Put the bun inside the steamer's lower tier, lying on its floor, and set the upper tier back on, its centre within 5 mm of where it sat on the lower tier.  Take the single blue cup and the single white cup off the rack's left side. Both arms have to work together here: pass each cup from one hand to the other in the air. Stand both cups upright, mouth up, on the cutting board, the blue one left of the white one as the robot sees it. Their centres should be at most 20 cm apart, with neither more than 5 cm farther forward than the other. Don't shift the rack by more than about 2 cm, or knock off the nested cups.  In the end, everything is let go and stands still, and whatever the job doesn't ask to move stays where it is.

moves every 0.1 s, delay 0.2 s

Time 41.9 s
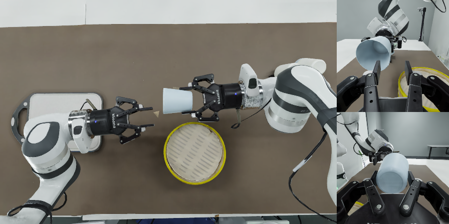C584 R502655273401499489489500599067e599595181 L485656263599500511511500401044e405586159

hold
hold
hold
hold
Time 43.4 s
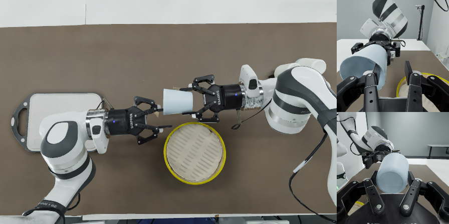C584 R502655273401499490490500599067e599594181 L498654262600503508508501400044e408586159

L506505512
L506505511498498499460
L506505510498499498460
L506504509498499498460
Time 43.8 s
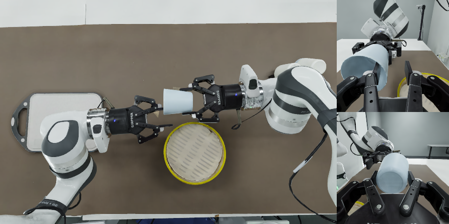C584 R502655273401499490490500599067e599594181 L498654263600503509509501400044e408586160

L504504508499499499471
L503502502500501499486
L502500498500501500494
R497499499 L500500497500501500494
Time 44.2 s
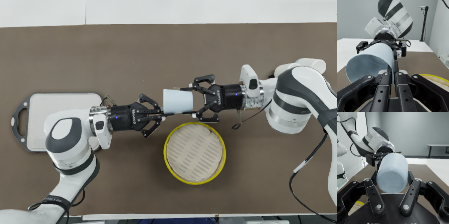C584 R503655273400500490490500600066e599594181 L499655266599502511511499401006e409587162

R496499498 L500500497500501500494
R496499498 L500500497
R496499498 L500500497
R496499498 L500500497
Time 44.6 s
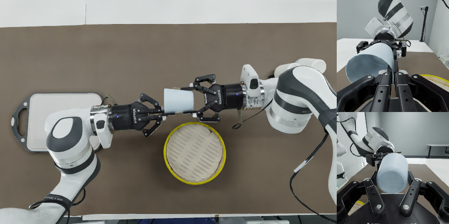C584 R503655273400500490490500600066e599594181 L500655266599502511511499401006e409587163

R496499499 L500500497
R497500499500499500523 L500500497
R497500499500499500523 L500501497
R497500499500499500523 L500501497
R497500499500499500517
